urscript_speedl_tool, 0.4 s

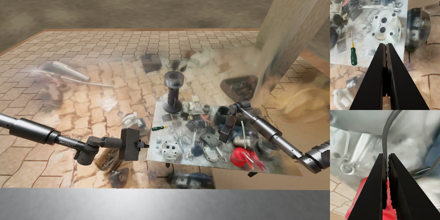R 412 837 467, 13 98 -11, 62 1 78, 2. L -108 688 350, 56 77 32, 1 37 -93, 0. Base. Camera 920, 0 74 67, 100 0 0

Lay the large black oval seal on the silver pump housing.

speedl(in_tool([0.018, -0.020, -0.047, 0.00, 0.01, -0.01]), a=5) # right
rq_move(255) # right
speedl(in_tool([0.000, 0.000, 0.000, 0.00, 0.00, 0.00]), a=5) # left
rq_move(255) # left
set_base([0.000, 0.000, 0.000])
